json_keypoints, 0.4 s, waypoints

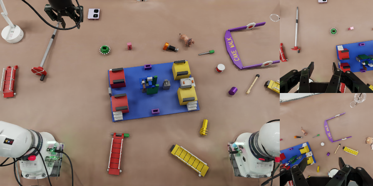R 520 -527 533, -3 4 -100, -15 -99 -4, 85. L 438 301 393, -3 3 -100, -2 -100 -3, 52. Camera -94 15 1027, 35 1 -94, 1 -100 -1
{"right": {"points": [523.9, -532.5, 652.6, 528.4, -475.3, 534.8, 512.3, -579.2, 530.8]}, "left": {"points": [441.8, 297.1, 513.2, 437.5, 264.9, 392.2, 438.7, 337.1, 394.5]}}

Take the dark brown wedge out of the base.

{"left": {"points": [404.3, 244.2, 482.4, 402.8, 212.0, 362.1, 401.3, 279.2, 362.9]}}
